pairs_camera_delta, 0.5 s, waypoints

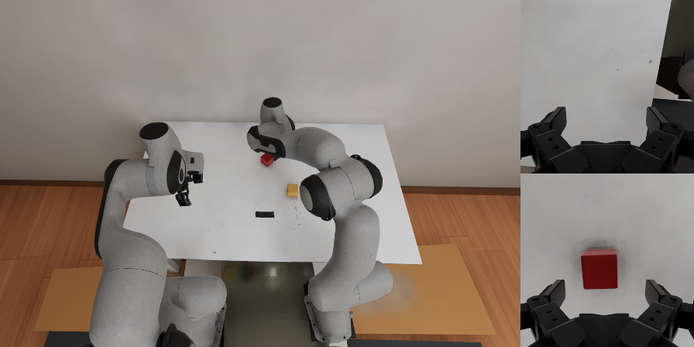R 37 -96 1282, -2 52 86, 70 62 -35, 85. L -248 63 935, 3 51 86, 8 85 -52, 85. Camera 1133, 0 -52 -85

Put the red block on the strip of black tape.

R: position x=-8 y=-8 z=+15 rotation rx=-0.4 ry=-0.5 rz=-3.1
